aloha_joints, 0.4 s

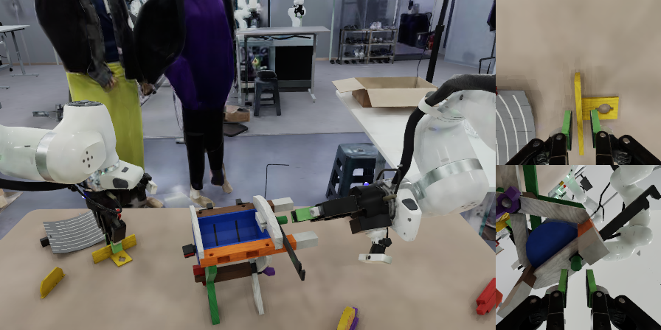R joints 27 21 -25 -118 86 76 82, 487 -102 182, -27 96 -2, -74 -20 65, 25. L joints -4 18 -5 -114 3 132 37, 597 316 28, 0 -1 -100, -73 -69 0, 24. Camera -90 -28 567, 90 3 -44, 3 -100 -2
[-0.066, 0.306, -0.095, -1.985, 0.057, 2.301, 0.646, 0.28, 0.463, 0.370, -0.441, -2.058, 1.504, 1.319, 1.436, 0.28]

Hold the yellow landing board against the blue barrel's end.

[-0.068, 0.324, -0.092, -1.990, 0.064, 2.323, 0.641, 0.27, 0.463, 0.370, -0.441, -2.058, 1.504, 1.319, 1.436, 0.28]
